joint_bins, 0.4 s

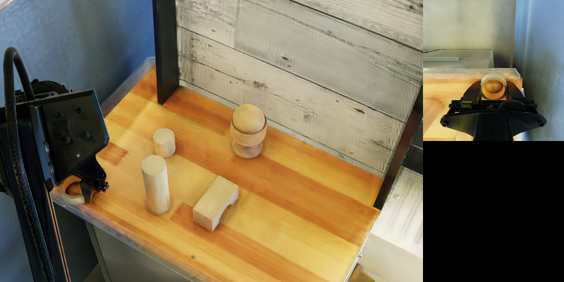R joints 47 40 4 1 45 45, 253 278 12, -1 0 -100, -3 100 0, 40. Camera -15 -104 681, 50 33 -80, 55 -84 0

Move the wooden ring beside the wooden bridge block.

126 121 123 126 139 127 0
